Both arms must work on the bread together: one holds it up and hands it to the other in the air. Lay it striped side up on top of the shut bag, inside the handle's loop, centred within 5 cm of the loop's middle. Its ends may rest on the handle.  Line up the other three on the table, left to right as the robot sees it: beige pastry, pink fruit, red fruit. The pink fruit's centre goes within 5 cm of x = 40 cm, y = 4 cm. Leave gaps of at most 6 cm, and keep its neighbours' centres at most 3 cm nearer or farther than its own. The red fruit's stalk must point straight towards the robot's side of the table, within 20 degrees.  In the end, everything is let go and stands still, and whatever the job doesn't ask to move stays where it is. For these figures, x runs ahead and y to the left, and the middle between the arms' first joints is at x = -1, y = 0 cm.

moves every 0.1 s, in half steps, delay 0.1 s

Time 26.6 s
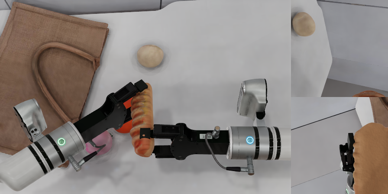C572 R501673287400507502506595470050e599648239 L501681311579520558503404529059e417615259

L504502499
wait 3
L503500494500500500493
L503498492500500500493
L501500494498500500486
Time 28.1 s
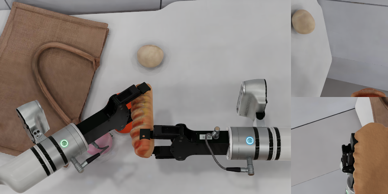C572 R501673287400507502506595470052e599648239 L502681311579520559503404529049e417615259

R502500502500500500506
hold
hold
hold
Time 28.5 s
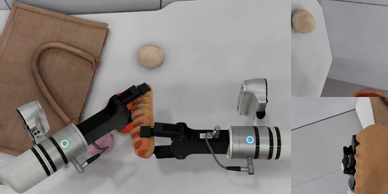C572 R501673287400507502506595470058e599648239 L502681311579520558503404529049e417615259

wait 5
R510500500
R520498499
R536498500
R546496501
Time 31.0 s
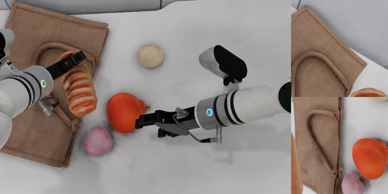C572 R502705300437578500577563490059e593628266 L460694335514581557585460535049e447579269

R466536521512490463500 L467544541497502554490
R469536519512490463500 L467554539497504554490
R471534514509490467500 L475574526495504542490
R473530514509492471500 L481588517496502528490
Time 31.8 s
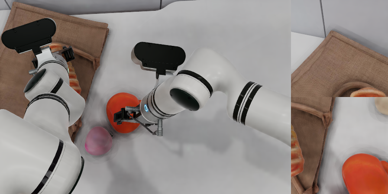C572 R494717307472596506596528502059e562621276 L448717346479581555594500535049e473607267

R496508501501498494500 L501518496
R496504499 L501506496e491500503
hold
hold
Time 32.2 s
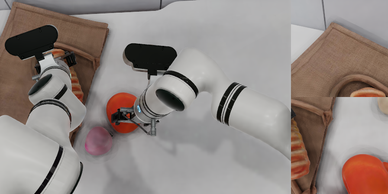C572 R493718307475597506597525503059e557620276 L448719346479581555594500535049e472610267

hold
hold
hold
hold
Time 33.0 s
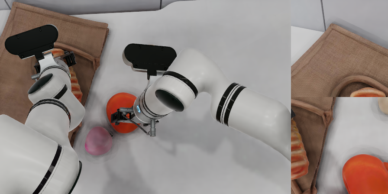C572 R493718307475597506597525502059e557621275 L448719346479581555594500535049e472610267

R496514501 L500506500
R494512501 L500508500
R492512501 L500508500
R492510501 L500508500
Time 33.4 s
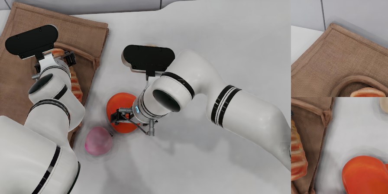C572 R493721308475597507597525503059e555622274 L448720346479581555593500536049e471611267

R494512499 L500506500
R494514499 L500506498
R494514499 L500506498
R494514499 L500506498
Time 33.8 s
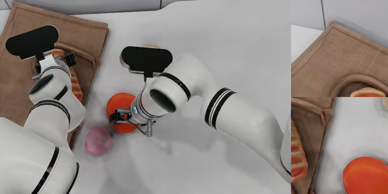C572 R492723308475597507597525503059e552623273 L448721346479581555593500536049e471612267

R494514499 L500506500
R496514499 L500506500
R498510500 L500504498
R498506498
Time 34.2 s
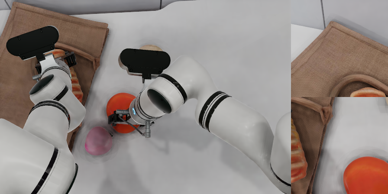C572 R491726309475597506597525503059e550625272 L448721346479581555593500536049e470613267

hold
hold
hold
hold
R500500500500498500460 L502504502500500500514
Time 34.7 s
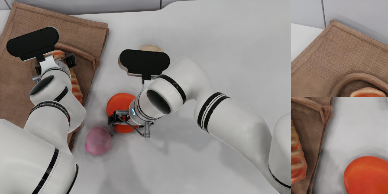C572 R491726308475597506597525503059e549625271 L448722346479581555593500536049e470613267

R500500500500498500460 L502506502500500500511
R502502500500500500460 L499508496498500500508
R500502500500500500460 L495506493
R500502500500500500460 L496502497
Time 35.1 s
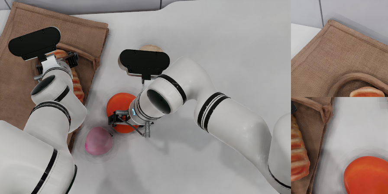C572 R491726308475596506597525503057e549625271 L449722346480581555594500535059e470614267

L496502499
L496502499
L496502497
hold
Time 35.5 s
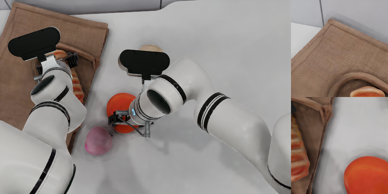C572 R491726308475596506597525503056e549625271 L448723346480581555594500535059e470614267

hold
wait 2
R500498500 L499498504
R500494500 L497496508
R500490500 L494492509
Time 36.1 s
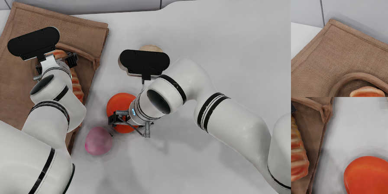C572 R491726308475596506597525503056e549625271 L448722347480581555594500535059e469614267

R502486500 L494488509
R502486500 L496476510
R502486502 L497466508
R502492502 L501474508
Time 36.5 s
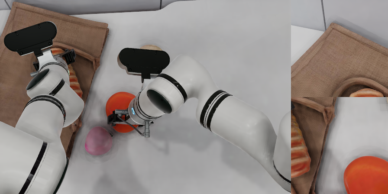C572 R491724308474596506597525503056e551624272 L447719347479582554593500536059e468611268

L503488507
hold
hold
hold
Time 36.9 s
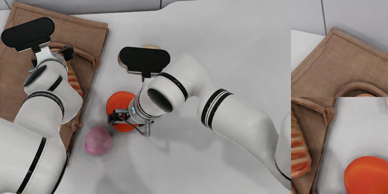C572 R491723308475596506597525503056e552623273 L447717348479581555593500536059e469607269

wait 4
R508486499500504500490 L502478500
R516474501500508500490 L502456500
R530478505500524500490 L498434498504510501500
R535486508500540500490 L496428487504518501500
R536494506500548500490 L492440474504536501500
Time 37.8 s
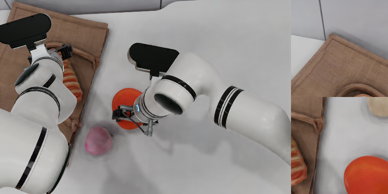C572 R496719309476597511595525484056e558621275 L446708344482582555596501530059e468597270

R534496503502556500490 L496448475505552497500
R532498501502558500490 L488462464503556496500
R530498501500556500490 L486466463505558497500e421470510
R532498501500556500490 L481474456505558497500e418486505
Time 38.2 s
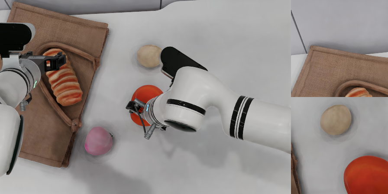C572 R502718311483596521579526444056e563621276 L446699338508580559599499487059e458587271

R534500501500558500490 L483478453503560496500
R533502499498558498490 L482482450500558498500
R531504499498558498490 L480484450502560498500
R528504501500558500490 L482486448502560498500
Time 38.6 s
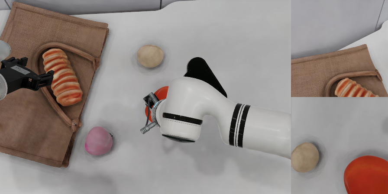C572 R509718312494596526546526415056e563622276 L445695329536578551583499444059e443587271

R530504501500558500490 L479488444500560498500
R531506499500558500490 L483490445500560498500
R528506501500556498490 L479492442500558498500
R526508500500550500490 L482496448500550500500
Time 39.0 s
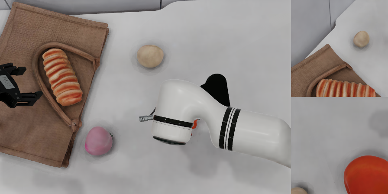C572 R516719312506596527505526404056e560624274 L442691318556577532550499414059e430594269

R526510500500546500490 L483500455500542500500
R531522499498532500490 L489500466500530500500
R530530501498520498490 L490504472498522500500
R518532499498510500490 L494504485498512500500
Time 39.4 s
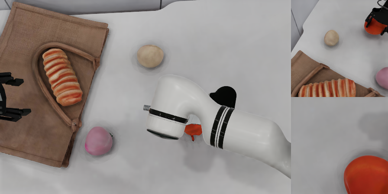C572 R522722313513596524481526405056e557626273 L440690312562577518528500404059e423601265

R507528497 L495506491
R501518496 L499506494
R500508498 L500502498
hold
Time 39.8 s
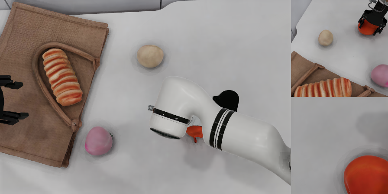C572 R523725313513596524480526405056e557628272 L440690311562577517527500404059e422603264

hold
hold
hold
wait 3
R500504498500500500514
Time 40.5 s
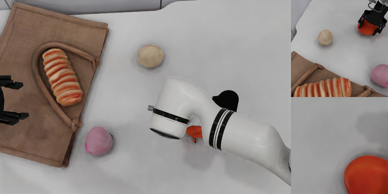C572 R523726313513596524480526405055e557628272 L440691311562577517526499404059e422603264

R500506498
R496508499
R492508501502500502500
R488504502501500504500
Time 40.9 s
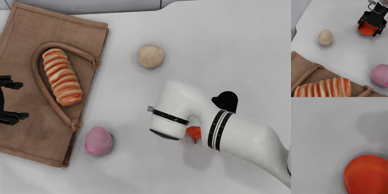C572 R522727313512596524480526406059e556628271 L440691311562577517526499404059e422603264

R486504502501500506500
R486496502
R488490502501500504500e505486509
R491470503e512476516
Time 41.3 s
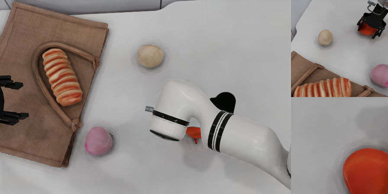C572 R519727313509597524479526406059e557628272 L440691311562577517526499404059e422603264

R497450506
R490442500502492498500
R477442492505484497500
R468458487509466491500
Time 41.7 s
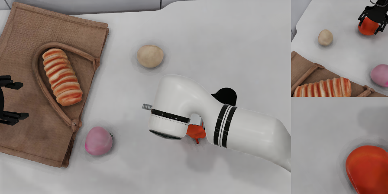C572 R517717312508596526484527405059e558623274 L440691311562577517526499404059e422603264

R464474484514450486500
R464486482517442484500
R463490480517438484500
R465494480517438484500
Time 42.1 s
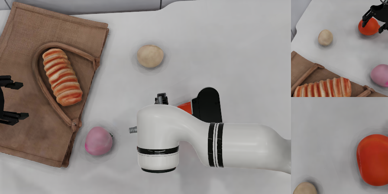C572 R511713309506592540525537411059e556621275 L440691311562577517526499404059e422603264

R463496480517438484500
R463498480515438484500
R463498480515440484500
R462498482517440484500
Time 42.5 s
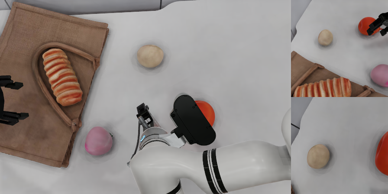C572 R504713306496586551565541436059e554621275 L440691311562577517526499404059e422603264

R463500480517438484500e507520493
R463502478517438484500e517526493
R472508475512444486500
R469508477513442484500
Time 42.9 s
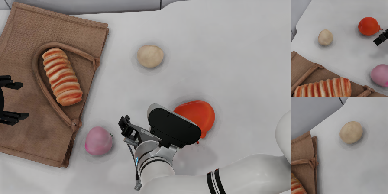C572 R496714302481581556590537477059e555623274 L440691311562577517526499404059e422603264

R468502483517440484500e520512499
R466502482517440484500e529518497
R475510480512444486500
R473510481514442486500
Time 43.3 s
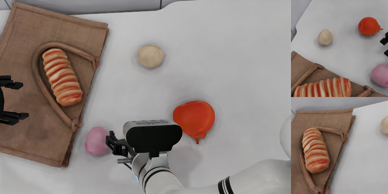C572 R490715298466578553594525523059e558624274 L440691311562577517526499404059e422603264

R470506485517440484500e524504502
R470508485517442484500e531512499
R476514486514446486500
R483516491512452488500
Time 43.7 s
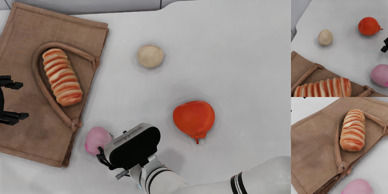C572 R483717294453576544576509565059e562624275 L440691311562577517526499404059e422603264

R487516494512458490500
R494514499508472491500
R498512500505480495500
R499506504502490498500e513510496
